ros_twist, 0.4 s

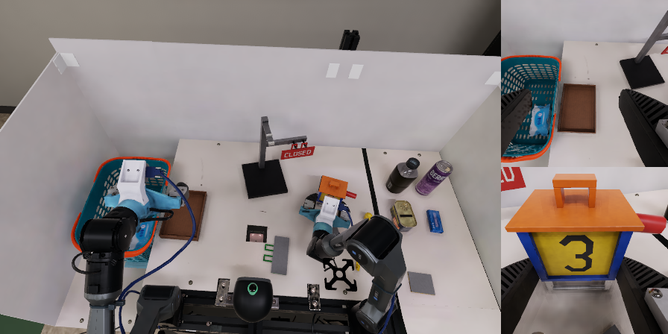R 357 -210 48, 89 -25 -37, -27 -96 0, 80. L 217 288 328, 78 -1 -63, 0 -100 3, 97. Camera -142 44 952, 57 2 -82, 6 -100 1

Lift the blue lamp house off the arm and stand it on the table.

right_twist: {linear: {x: 0.003, y: 0.001, z: 0.003}, angular: {x: -0.01, y: -0.02, z: 0.01}}
right_gripper: {position: 0.096}
left_twist: {linear: {x: 0.000, y: 0.000, z: 0.000}, angular: {x: 0.00, y: 0.00, z: 0.00}}
left_gripper: {position: 0.097}
